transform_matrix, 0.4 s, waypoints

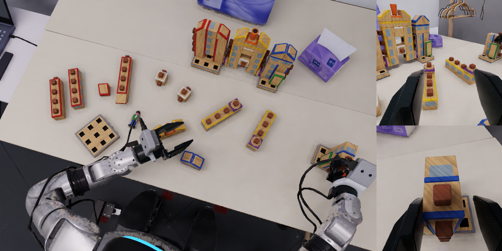R 432 -347 94, 86 -4 -51, -6 -100 -3, 48. L 309 70 141, 77 -63 4, -63 -77 4, 49. Camera 137 -22 857, 26 12 -96, 43 -90 0
right matrix: 0.509 -0.065 0.859 0.432 -0.061 -0.997 -0.039 -0.347 0.859 -0.033 -0.511 0.094; gripper: 0.048
left matrix: -0.010 -0.635 0.772 0.309 0.057 -0.772 -0.633 0.070 0.998 0.038 0.044 0.141; gripper: 0.049

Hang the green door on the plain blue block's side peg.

right matrix: 0.523 -0.071 0.849 0.417 -0.056 -0.997 -0.049 -0.350 0.850 -0.022 -0.526 0.103; gripper: 0.049
left matrix: -0.011 -0.634 0.774 0.309 0.056 -0.773 -0.632 0.070 0.998 0.037 0.044 0.141; gripper: 0.050
